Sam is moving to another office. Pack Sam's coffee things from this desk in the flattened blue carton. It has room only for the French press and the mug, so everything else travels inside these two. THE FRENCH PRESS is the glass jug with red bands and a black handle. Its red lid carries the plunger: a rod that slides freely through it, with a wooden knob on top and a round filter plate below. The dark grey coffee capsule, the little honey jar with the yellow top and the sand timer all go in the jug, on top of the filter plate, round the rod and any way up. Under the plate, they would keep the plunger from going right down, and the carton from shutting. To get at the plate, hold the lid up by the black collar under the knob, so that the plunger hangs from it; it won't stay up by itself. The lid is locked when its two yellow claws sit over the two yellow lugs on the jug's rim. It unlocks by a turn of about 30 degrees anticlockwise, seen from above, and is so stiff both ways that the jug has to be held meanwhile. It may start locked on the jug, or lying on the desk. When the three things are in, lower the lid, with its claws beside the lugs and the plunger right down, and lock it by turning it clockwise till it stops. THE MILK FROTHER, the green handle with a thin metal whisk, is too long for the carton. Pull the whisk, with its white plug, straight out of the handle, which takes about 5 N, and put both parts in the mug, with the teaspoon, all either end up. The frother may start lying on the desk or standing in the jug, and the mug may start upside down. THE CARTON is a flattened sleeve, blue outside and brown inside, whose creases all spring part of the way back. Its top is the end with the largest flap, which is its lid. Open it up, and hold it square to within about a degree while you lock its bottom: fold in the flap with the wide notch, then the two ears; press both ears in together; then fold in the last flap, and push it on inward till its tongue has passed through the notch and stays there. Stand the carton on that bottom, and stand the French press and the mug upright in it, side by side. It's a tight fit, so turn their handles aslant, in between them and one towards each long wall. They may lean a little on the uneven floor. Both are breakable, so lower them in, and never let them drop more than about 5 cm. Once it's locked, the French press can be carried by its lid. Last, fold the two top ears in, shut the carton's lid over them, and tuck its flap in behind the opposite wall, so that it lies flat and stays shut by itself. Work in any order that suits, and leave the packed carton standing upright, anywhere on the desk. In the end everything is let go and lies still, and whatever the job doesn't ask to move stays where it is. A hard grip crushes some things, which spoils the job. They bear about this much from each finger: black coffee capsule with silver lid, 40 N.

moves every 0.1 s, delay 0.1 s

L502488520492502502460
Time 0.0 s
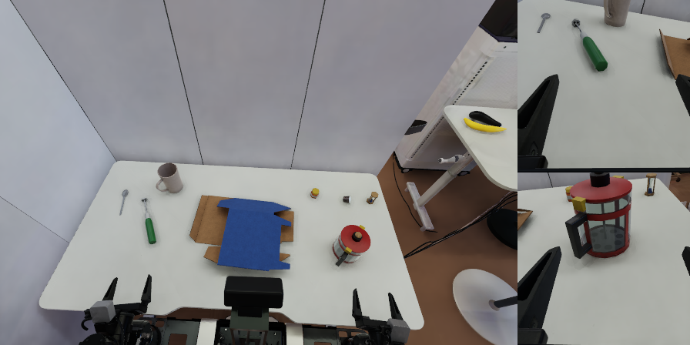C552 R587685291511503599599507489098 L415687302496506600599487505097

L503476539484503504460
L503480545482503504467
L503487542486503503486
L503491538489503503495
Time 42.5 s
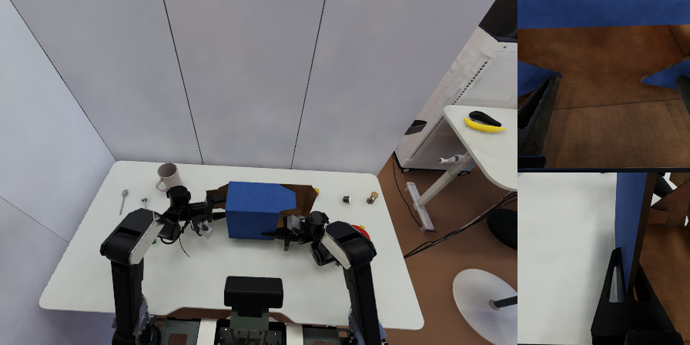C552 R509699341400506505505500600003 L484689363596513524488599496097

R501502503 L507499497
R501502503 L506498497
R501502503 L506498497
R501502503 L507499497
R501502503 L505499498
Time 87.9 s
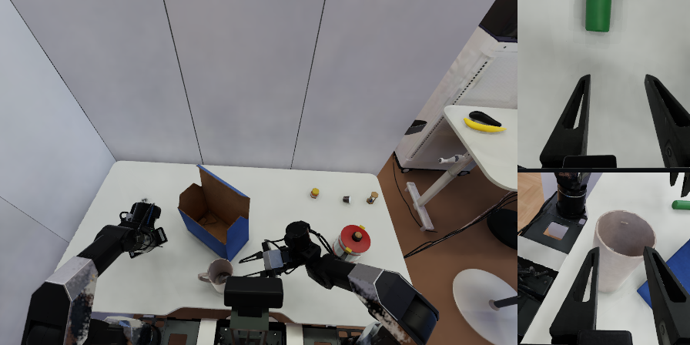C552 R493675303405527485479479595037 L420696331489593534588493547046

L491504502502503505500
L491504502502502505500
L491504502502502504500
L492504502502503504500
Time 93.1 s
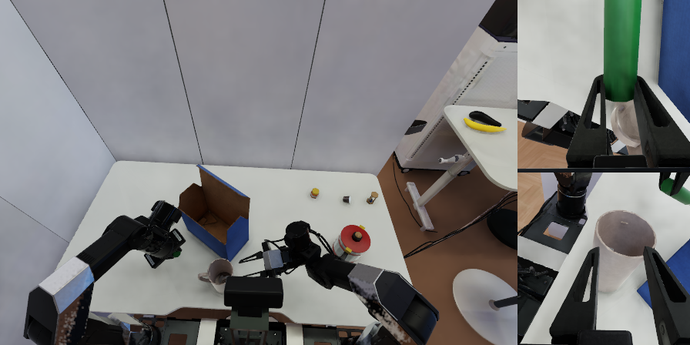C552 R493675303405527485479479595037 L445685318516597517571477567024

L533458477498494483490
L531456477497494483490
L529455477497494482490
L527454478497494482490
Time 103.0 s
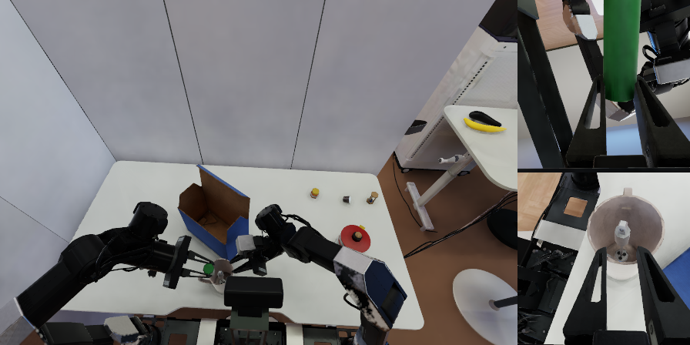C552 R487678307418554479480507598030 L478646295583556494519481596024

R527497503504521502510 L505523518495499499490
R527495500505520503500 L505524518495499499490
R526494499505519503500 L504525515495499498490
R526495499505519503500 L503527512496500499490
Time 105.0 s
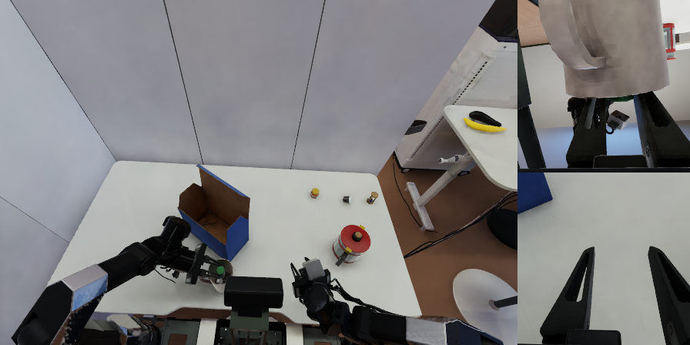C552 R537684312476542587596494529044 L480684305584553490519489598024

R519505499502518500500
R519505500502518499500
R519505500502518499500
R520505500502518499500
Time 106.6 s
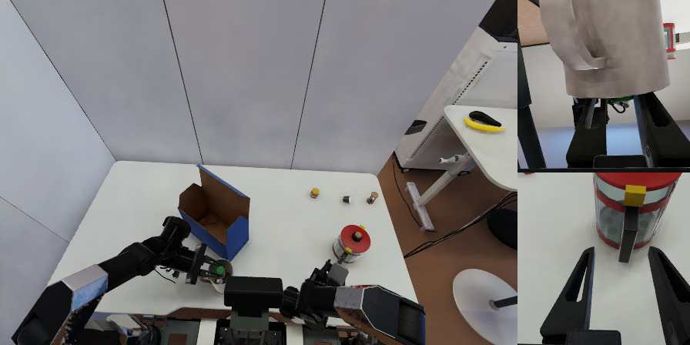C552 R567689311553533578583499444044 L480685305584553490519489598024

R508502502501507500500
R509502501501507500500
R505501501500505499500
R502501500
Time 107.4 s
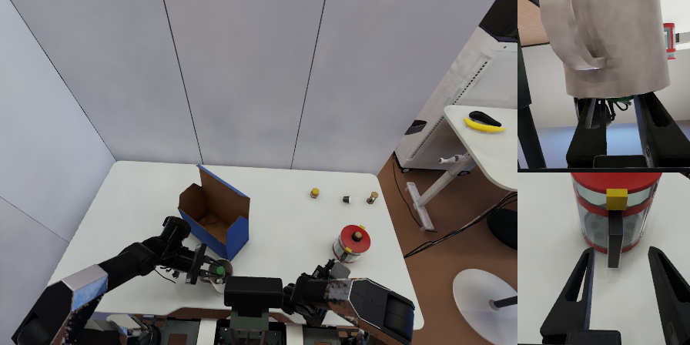C552 R570690311561532572576499436044 L480685305584553490519489598024

R505503509 L500500500500500500514
R509507518501501501500 L500500499500500500510
R514506518502503504500 L489490500500500500507
R515503513502504503500 L480483501
R514500510503503503500 L480480504
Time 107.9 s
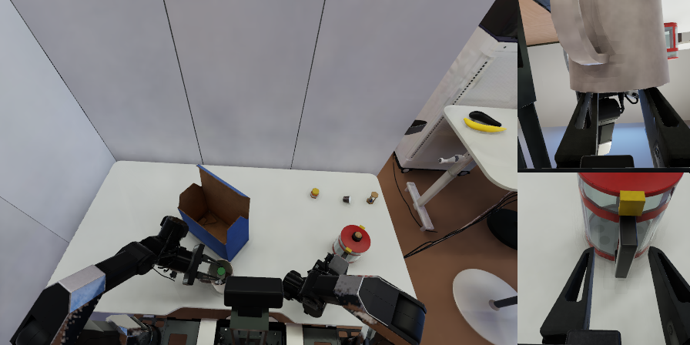C552 R572693317561533572577498436044 L477683304584553488520489597033

R510501508502502502500 L484483504
R508500505502502502500 L488488503
R507500505 L490490503504502501489
R507500505 L491492502507505502489
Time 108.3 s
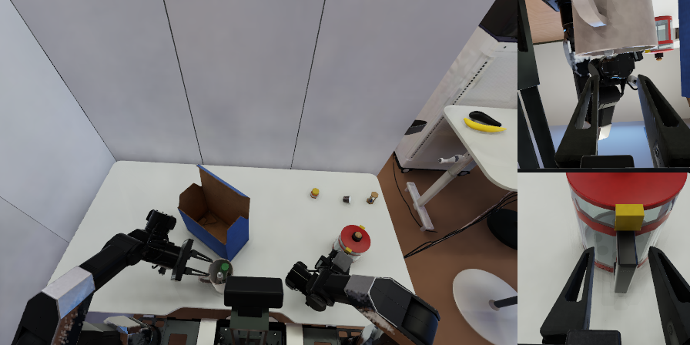C552 R575694320561533571576499435044 L471677305584553489520488597031

R506500504 L493493502506505503494
R504499502 L495496502509508504500
R502499500 L497499502512511505500
R501499500501500500460 L498500502513511506500
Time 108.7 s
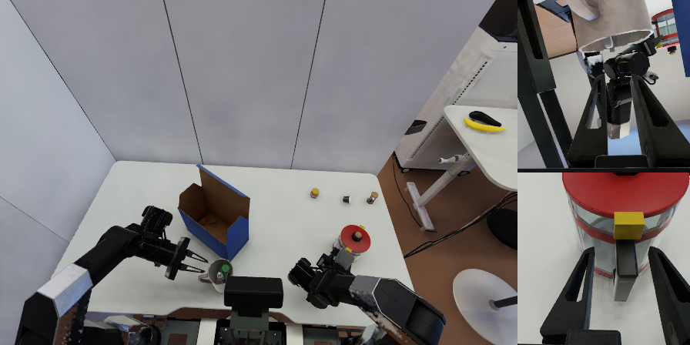C552 R576694321562533571576500435044 L468675305581557488531475592023

R501499500501500500460 L499500501513511506500
R501499500501500500472 L500499500513512505500
R501499500501500500488 L500500500513512505500
R500499500501500500487 L500501500513512506500
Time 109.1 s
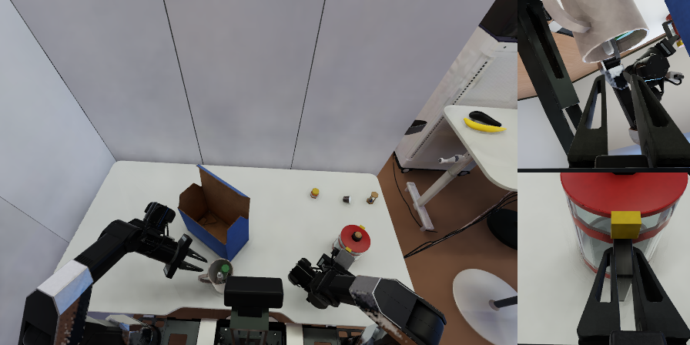C552 R577694321562533571576500435014 L468675306575565487548460579023

R500499500501500501487 L500501500514512506500
L500500500514512505500
L500500500513513505500
L500500500513513506500
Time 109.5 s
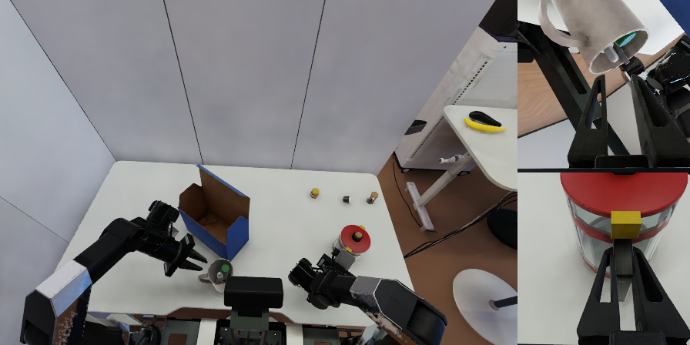C552 R577694321562533572576500435014 L467675306568572489563449559023

L500501500513512506500
L501501499514512505500
L501501499514512505500
L501500499514513505500
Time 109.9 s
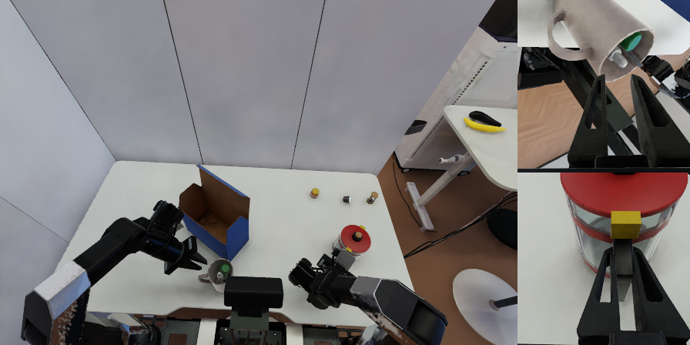C552 R577694321561533572576501435014 L467676306561579492575445537023

L501499500515513505500
L501499500515512505500
L501499500514512505500
L501499500514513505500
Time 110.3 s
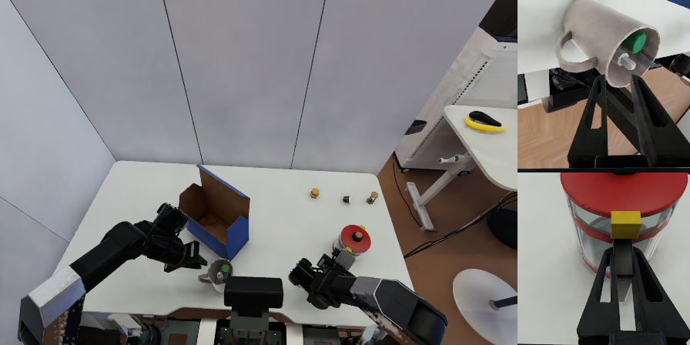C552 R577694321561533572576501435014 L467677307555584499583446511023

L501499500514513504500
L501499500515513504500
L500499500515512505500
L500501499514513505500
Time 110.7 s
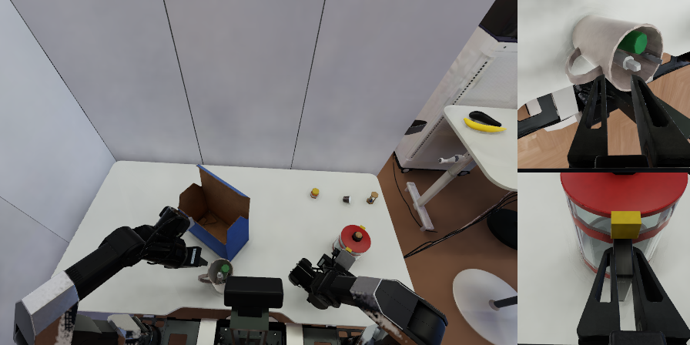C552 R577694321561533572576501435014 L467676307551586507586450487023

L501501498514513505500
L500501499513512505500
L500500498514513505500
L500500499514512505500
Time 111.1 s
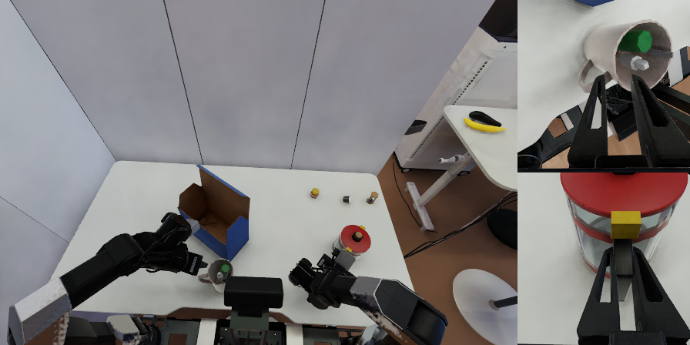C552 R577694321561533572576501435014 L467677307547587517583462460023

L500501499514513504500
L500501499514513505500
L499501499514512505500
L500501499514512505500
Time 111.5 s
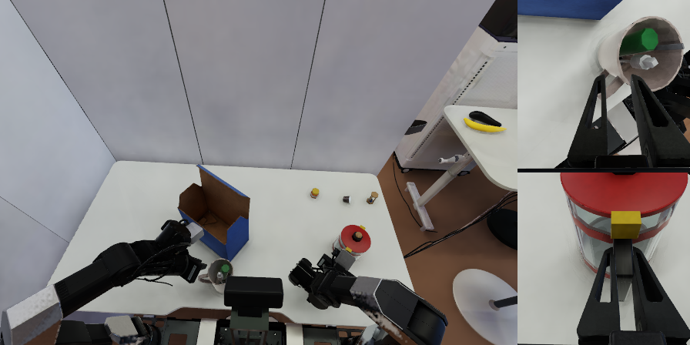C552 R577694321561533572576501435014 L466677308546585526576478439023

L499502500514512505500
L500502500514513505500
L499502500514512505500
L499502499508507503500
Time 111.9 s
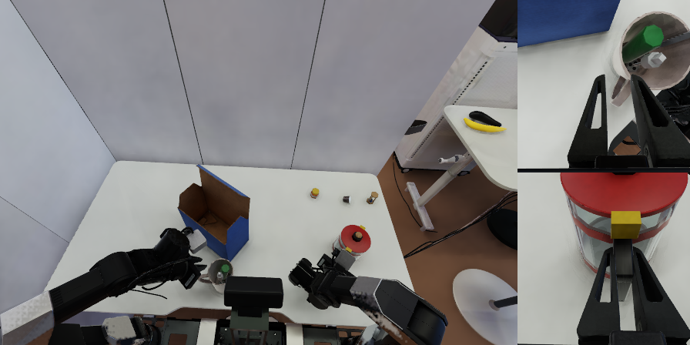C552 R577694321561533572576501435014 L466677308546582534566494425023

L500501498
hold
hold
hold
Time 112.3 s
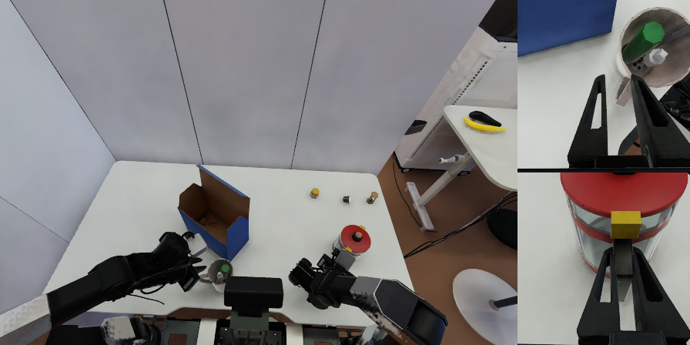C552 R577694321561533572576501435014 L466677308547580537561501421023

hold
L503504500499492501500
L506509499497484502500
L509512497496484503500
L509512496497485503500
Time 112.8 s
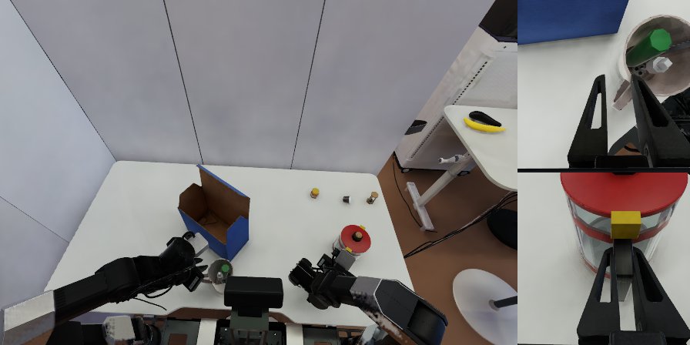C552 R577694321561533572576501435014 L467678308541581542571500430023

L508513499497489503500
L508512501498494502500
L506511503499494501500
L505508502499496501500
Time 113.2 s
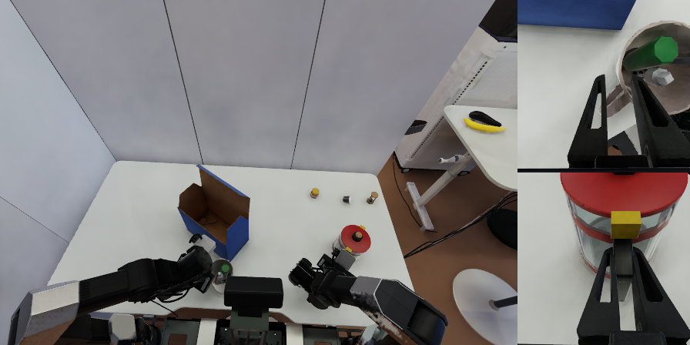C552 R577694321561533572576501435014 L470684308530584546583501445023

L503508501
L502507503
L502507504
L502508504
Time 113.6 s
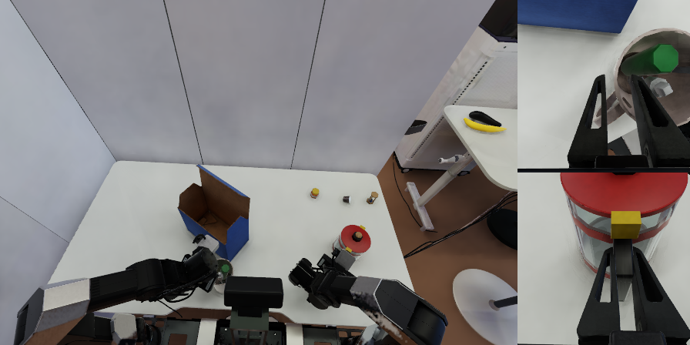C552 R577694321561533572576501435014 L471686309529584546584501446023

L501507503
L500504501
hold
L500501500500500500477
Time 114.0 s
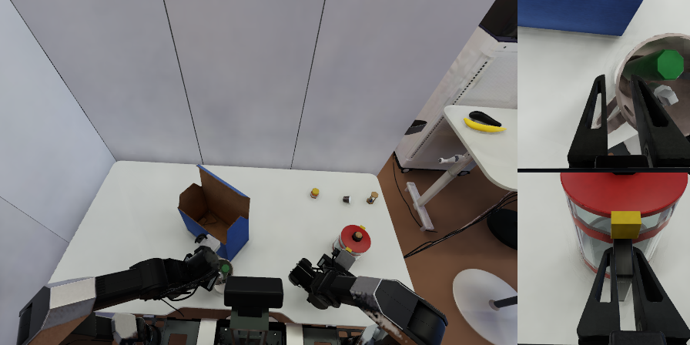C552 R577694321561533572576501435014 L472688310528584546585501447023

L500501500500500500477
L500501500500500500491
L499502500500500501495
L499502500500500501495
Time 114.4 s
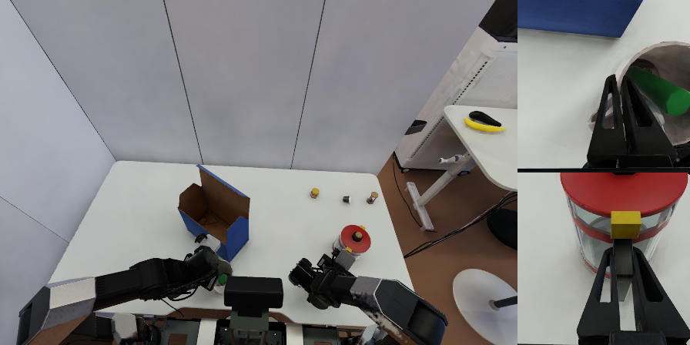C552 R577694321561533572576501435014 L472687310529584547585501447006

L499502499500500500495
hold
hold
hold
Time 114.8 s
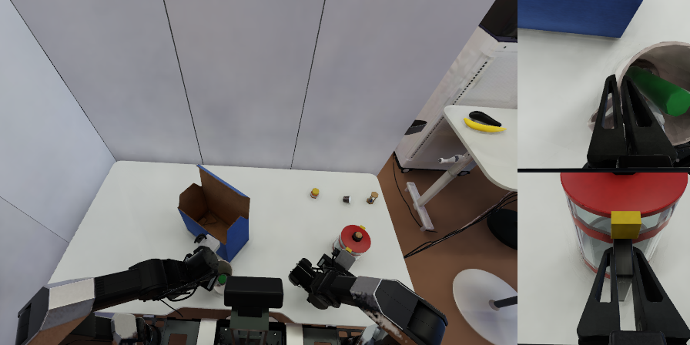C552 R577694321561533572576501435014 L472687310529583547585500447006

hold
R493494499500496500490 L499486501
R486488497500492499490 L497471502
R482485497501490500490 L498462502
R475488496501487501490 L498456507502501496495
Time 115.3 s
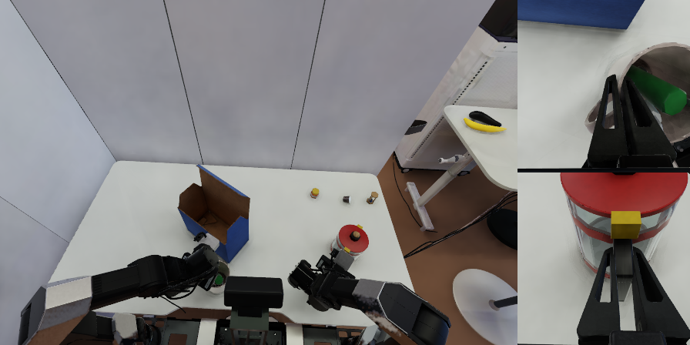C552 R574693320558534574579499439014 L470684310525586545584504446006

R470493495502484501490 L494456508502501496495
R472496495502486501490 L494463508502500496495
R473497494501485501490 L493463508502500495495
R470497494501483500490 L490460509501500495495
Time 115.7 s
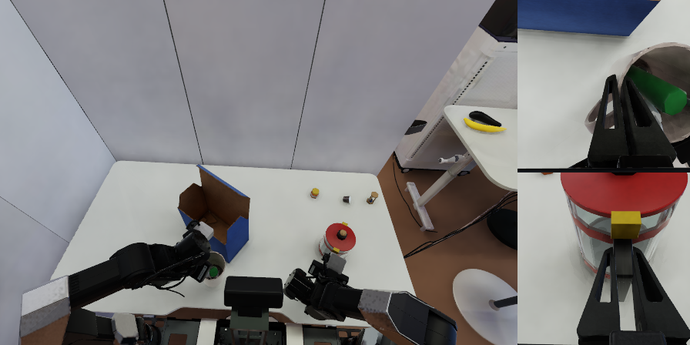C552 R565691319543534584589498454014 L467671312526586544583503444005

R474497494502486503490 L491463509502499495495
R474497493501486503490 L491464511503499494495
R470497493501484501490 L488463512503500494495
R473497494501487502490 L488466511504499494495
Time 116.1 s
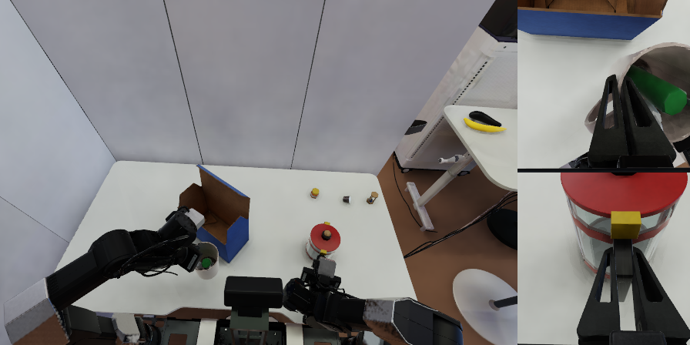C552 R556691318528534590596498471014 L464661314529586543582501443005

R473497494501487503490 L487466514506499495495
R471497494501484502490 L485465517507500496495
R474497494501487503490 L487469516506499495495
R475497493501487503490 L492471521508499496495
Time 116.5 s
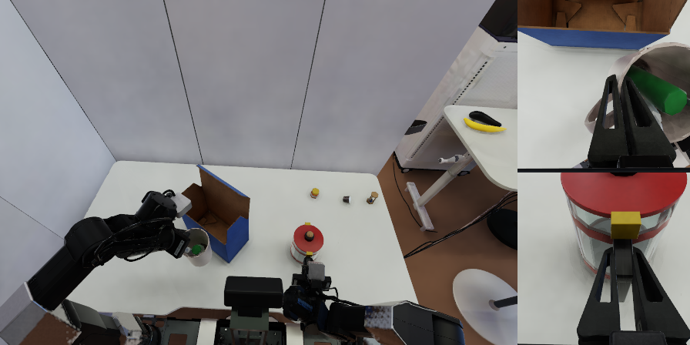C552 R544691316508534594600498493014 L458650320532583546582500442005

R469497493501484502490 L494471527511500498495
R473498494501487503490 L497474524511499498495
R474498494500487502490 L507482524508497496495
R471499493500485501490 L516486526507497495495
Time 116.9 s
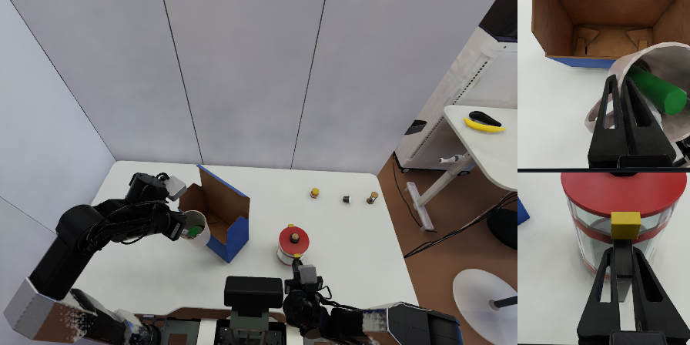C552 R534691314490534594599499512014 L457643329533578553582504443005

R473497494500487503490 L516488525507497495495
R478498496501490502490 L517493518505496495495
R482499497501491502490 L517494512503496493495
R483499497500492503490 L517494510503498494495
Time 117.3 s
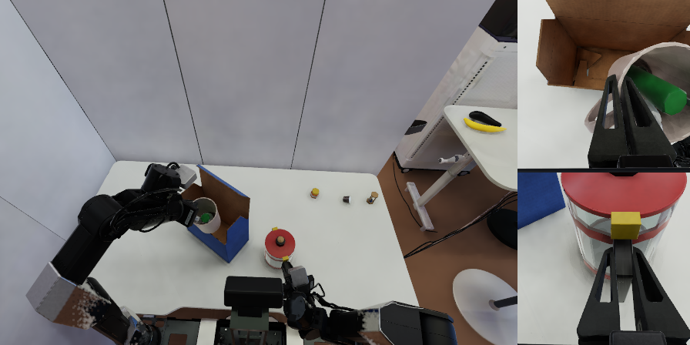C552 R526691313474534590596498528014 L464642337533574558585503448005

R486499497500494502490 L513495509502498495495
R488498498500495502490 L510495507502498495495
R489497498500496503490 L508493505503498496495
R492496499501497503490 L505492502503499496495
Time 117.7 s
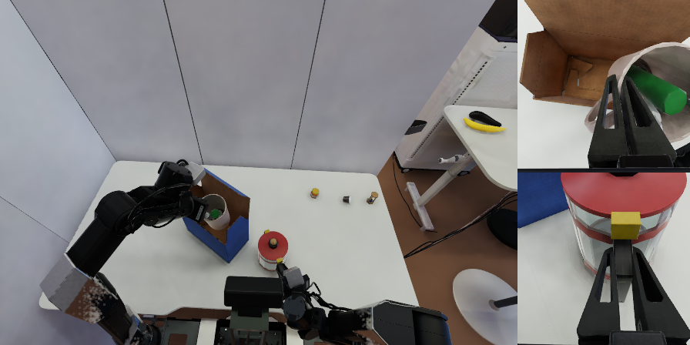C552 R522693312468535588594498535014 L469644340534573559587499450005

R494498500501498503490 L503491501503500497495
R495501500 L501490500503499497495
R495504500 L500491500503499497495
R495504500 L500491499503500498495
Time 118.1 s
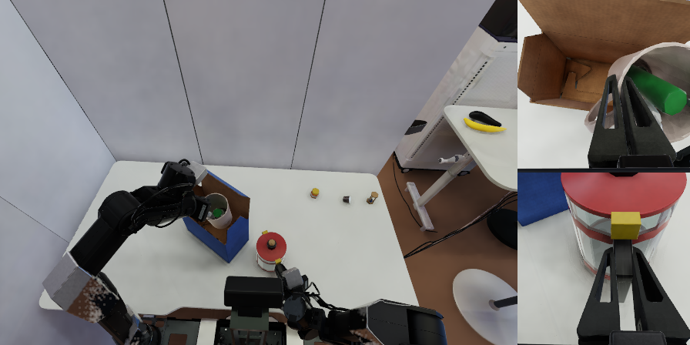C552 R521694312466534588593499537014 L470644341535573559587499451005

R496503500 L499490499503500498495
R497502500 L499492499
R497502500 L499495499
R497501499 L500498500
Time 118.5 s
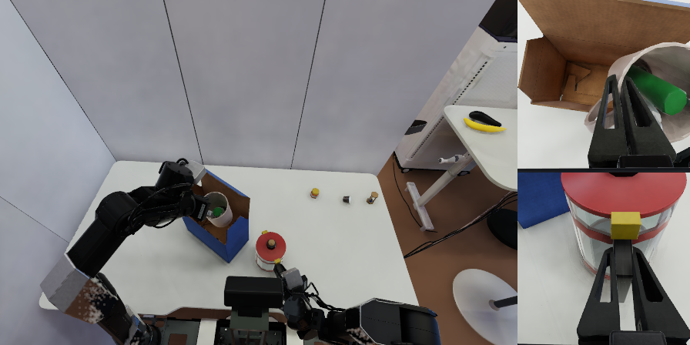C552 R521694312466533588593500536014 L470642341536571560587498451005

R497501499
R497501499
R498501500
R498501500
R498501499
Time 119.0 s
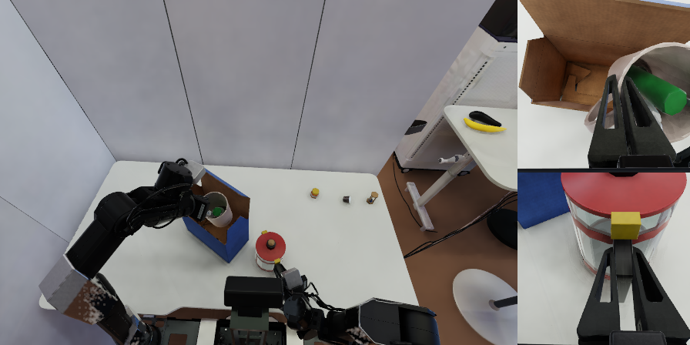C552 R521694312465533588593500537014 L470642341536571561587498451005

hold
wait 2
L500498498499500497495
L499497496497501495495
L501511500495500499495
